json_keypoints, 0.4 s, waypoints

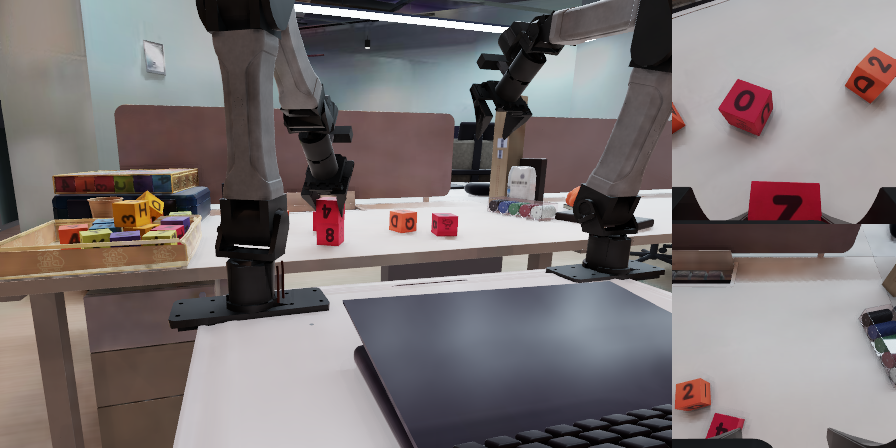R 335 -310 245, 75 -1 -66, -1 -100 0, 74. L 327 108 73, 60 -38 -71, -54 -84 0, 47. Camera -504 339 212, 94 -28 -19, -28 -96 0
{"right": {"points": [245.2, -308.4, 324.8, 335.8, -263.1, 245.3, 334.5, -356.7, 245.6]}, "left": {"points": [255.3, 154.3, 158.0, 308.9, 80.2, 73.5, 344.8, 136.4, 73.3]}}

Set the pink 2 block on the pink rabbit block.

{"right": {"points": [245.3, -308.4, 324.8, 335.8, -263.1, 245.2, 334.5, -356.7, 245.5]}, "left": {"points": [257.1, 154.3, 158.2, 301.9, 68.9, 72.7, 353.0, 147.6, 72.3]}}
